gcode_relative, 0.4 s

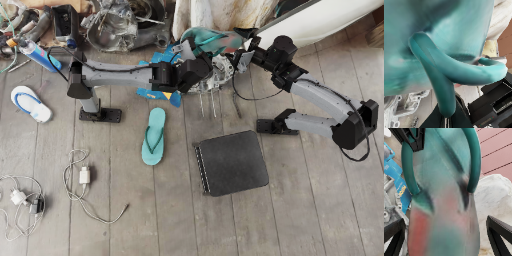R 251 -151 270, 52 84 -16, 45 -11 88, 97. L 194 -66 275, 82 -46 -33, -1 -59 81, 4. Camera -204 -29 890, 19 1 -98, 7 -100 0

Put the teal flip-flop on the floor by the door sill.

T1 G91 G1 X6.0 Y5.5 Z-2.2 A0.4 B-0.1 C0.7 S57.7
T2 G91 G1 X0.0 Y0.0 Z0.0 A0.0 B0.0 C0.0 S0.0
